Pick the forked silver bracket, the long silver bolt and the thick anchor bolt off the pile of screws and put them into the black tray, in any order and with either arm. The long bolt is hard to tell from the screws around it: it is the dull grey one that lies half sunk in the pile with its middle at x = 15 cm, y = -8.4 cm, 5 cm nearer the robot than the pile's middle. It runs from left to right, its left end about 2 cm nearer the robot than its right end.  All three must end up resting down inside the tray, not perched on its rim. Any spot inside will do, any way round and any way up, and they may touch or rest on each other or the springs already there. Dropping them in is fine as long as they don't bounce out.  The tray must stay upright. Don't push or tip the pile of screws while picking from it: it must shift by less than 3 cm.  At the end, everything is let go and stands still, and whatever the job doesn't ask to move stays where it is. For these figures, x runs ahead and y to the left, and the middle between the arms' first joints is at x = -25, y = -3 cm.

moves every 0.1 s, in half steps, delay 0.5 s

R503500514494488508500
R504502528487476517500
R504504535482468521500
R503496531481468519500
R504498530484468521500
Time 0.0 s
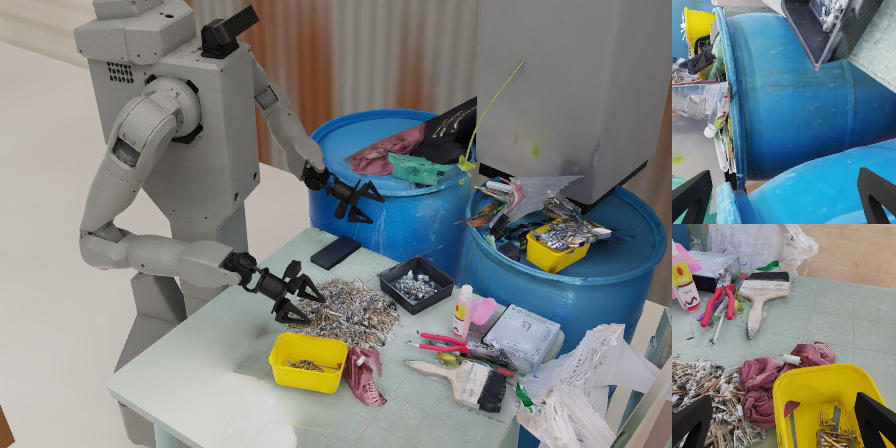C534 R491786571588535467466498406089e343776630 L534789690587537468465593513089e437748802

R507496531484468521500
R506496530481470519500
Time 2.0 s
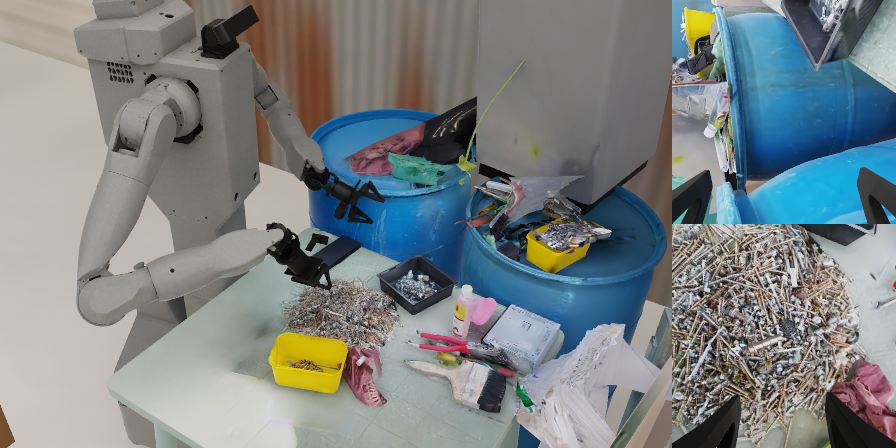C534 R494794607549586518575470441048e371759550 L534789690587537468465593513089e437748802

R518520527476458523495e609488489
R521520529477458525500e610492499
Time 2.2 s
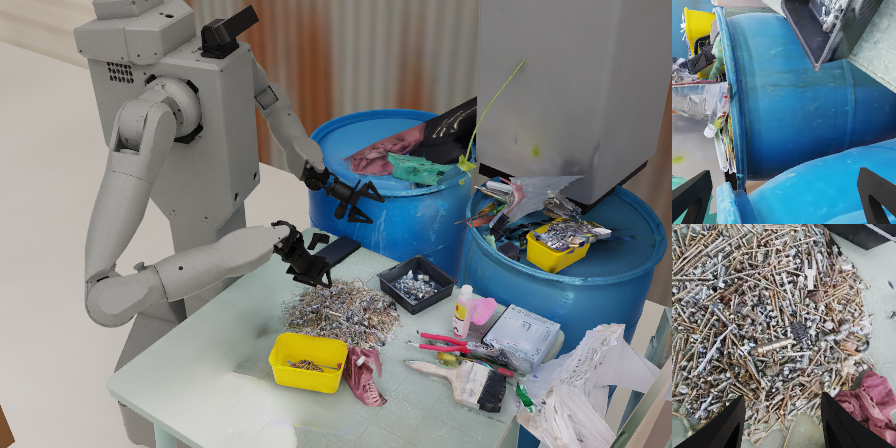C534 R494795608544588517580471448043e375758547 L534789690587537468465593513089e437748802

R521520529479458524500e606496507
R522518526480462522500e598498512
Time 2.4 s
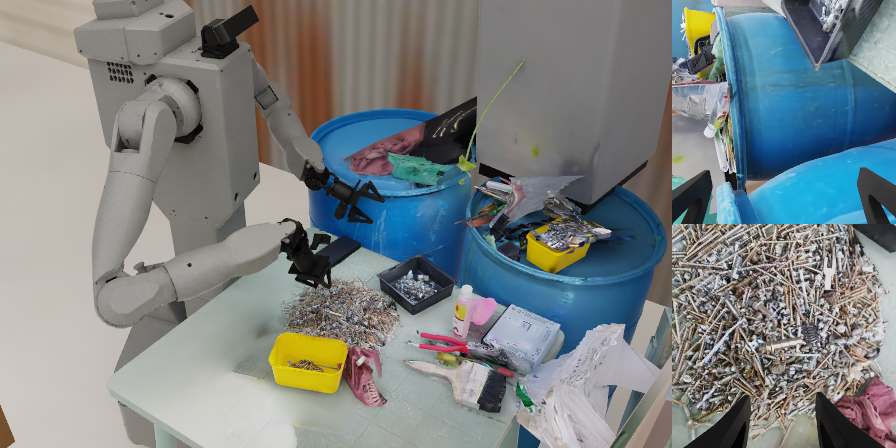C534 R494797609536592516586474457037e382756545 L534789690587537468465593513089e437748802

R523512522483470517500e581498513
R521504518488480508500
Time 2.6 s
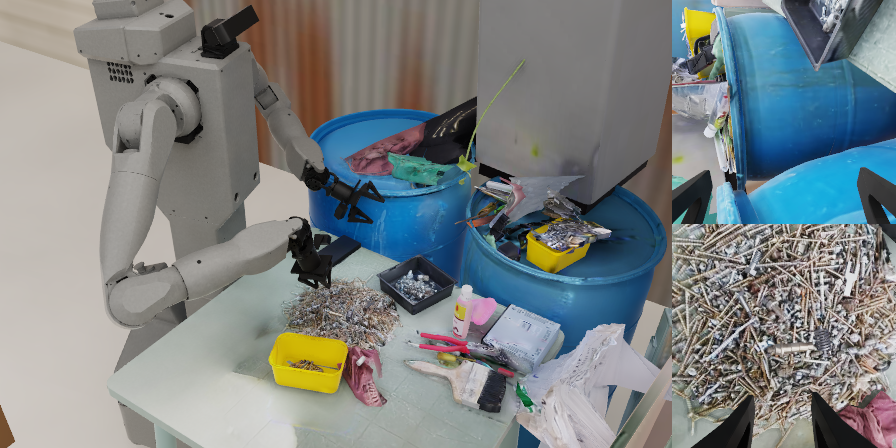C534 R494800612528595514592478468033e389756544 L534789690587537468465593513089e437748802

R516500509494490502500
R506504506496492506500
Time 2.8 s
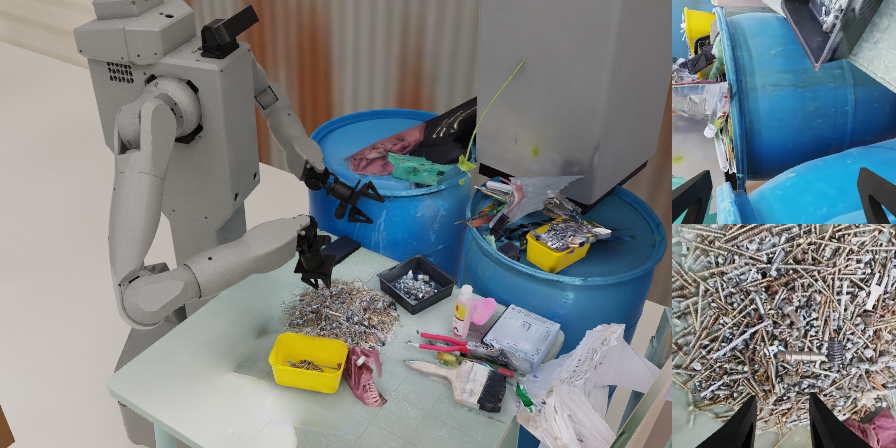C534 R494803614518598512597485481033e397755544 L534789690587537468465593513089e437748802

R503508508494490508500
R503510509493486509500
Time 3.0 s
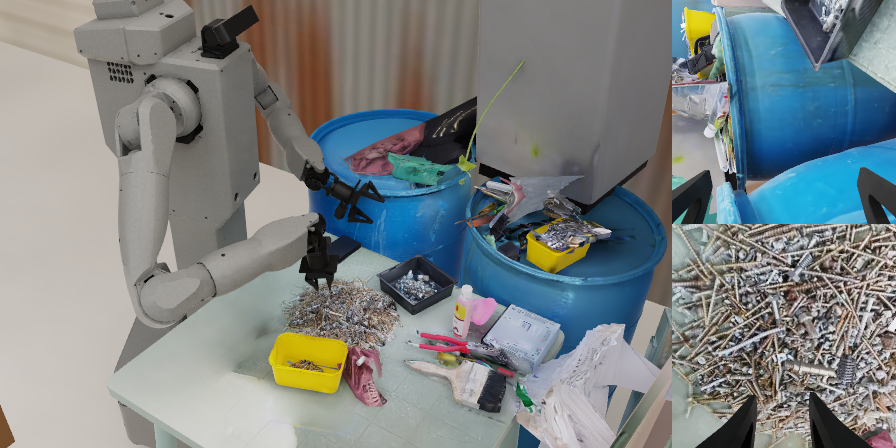C534 R494805617509599507599492494033e405755545 L534789690587537468465593513089e437748802

R512504515494486506500
R511502513495488504500
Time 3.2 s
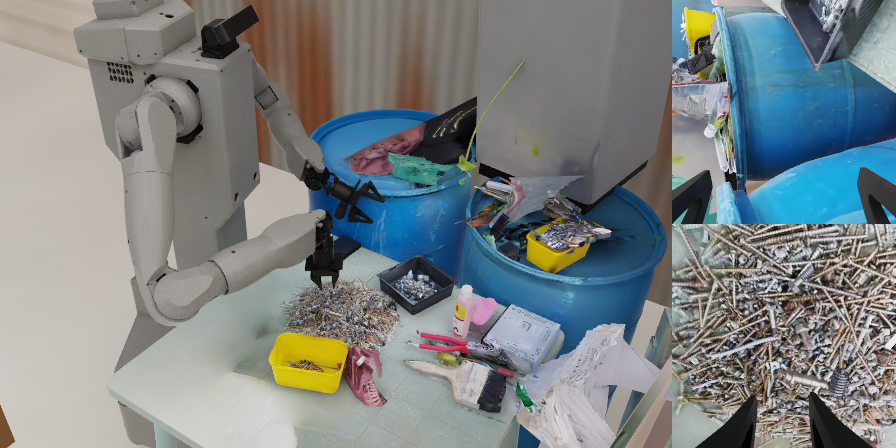C534 R497804618509599506600491498033e409755546 L534789690587537468465593513089e437748802

R509500507496494501500e527488497
R503498503e514488493
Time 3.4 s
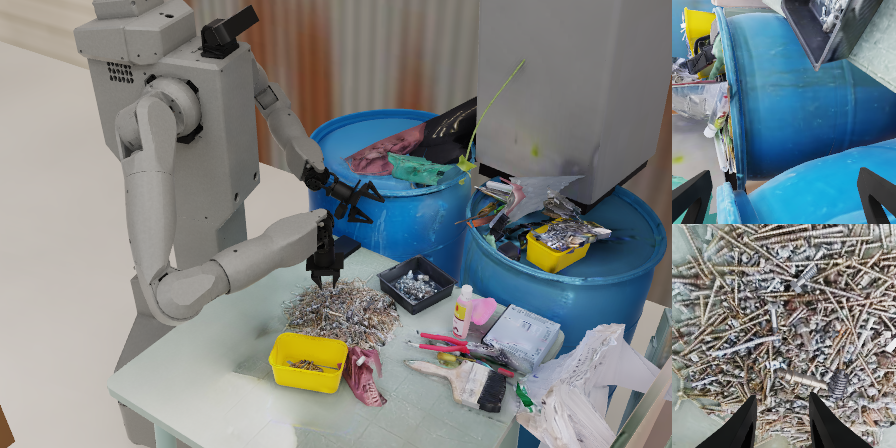C534 R495807618504600504600496501033e411755547 L534789690587537468465593513089e437748802

R506494498
R509494495
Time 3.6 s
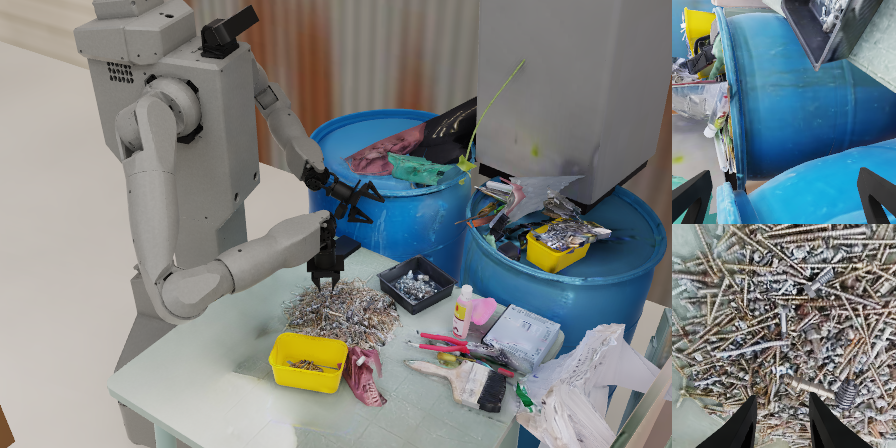C534 R496807619501600502600499506032e414755547 L534789690587537468465593513089e437748802

R503498497
hold
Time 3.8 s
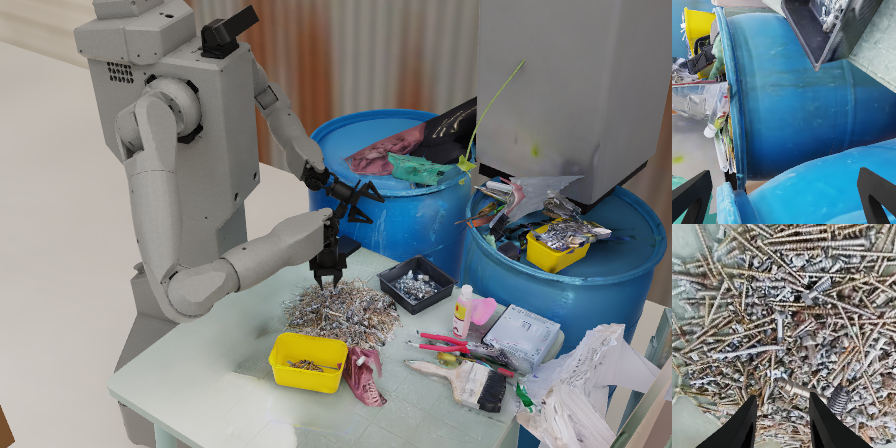C534 R496808621499600501599501510032e417754548 L534789690587537468465593513089e437748802

hold
R501506502
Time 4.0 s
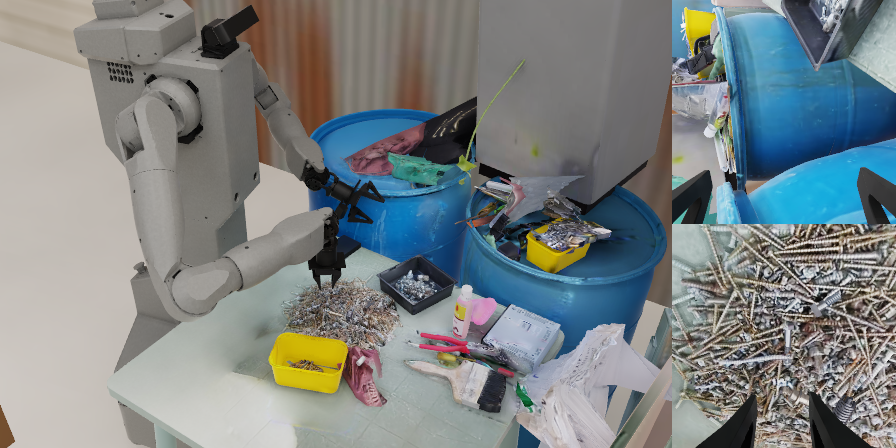C534 R496808621499600501599501510032e417753547 L534789690587537468465593513089e437748802

R501512502
R501512502
